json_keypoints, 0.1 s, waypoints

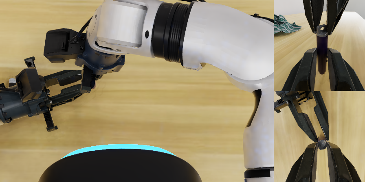R 260 62 102, 0 25 -97, 100 -6 -1, 11. L 257 70 68, 33 -94 0, -94 -33 1, 13. Camera 0 1 842, 30 -1 -95, 1 -100 1
{"right": {"points": [259.3, 32.9, 218.8, 244.1, 63.4, 102.7, 275.5, 61.4, 102.3]}, "left": {"points": [217.2, 183.6, 68.0, 241.8, 65.0, 68.4, 272.5, 75.8, 68.0]}}

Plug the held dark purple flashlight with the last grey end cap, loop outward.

{"right": {"points": [256.6, 21.2, 215.0, 245.4, 62.5, 102.2, 270.7, 60.9, 102.0]}, "left": {"points": [218.0, 183.8, 67.1, 247.7, 67.1, 68.3, 266.6, 73.7, 68.2]}}
